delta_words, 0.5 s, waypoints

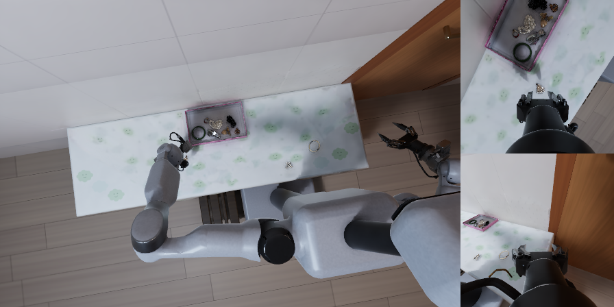R 712 1054 197, -45 62 65, 84 3 54, 88. L -241 1221 64, -1 100 0, 63 0 -77, 50. Camera 1284, 0 100 8, 100 0 0

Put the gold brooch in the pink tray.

L left 1 down 50 near 2 cw 2 open 1
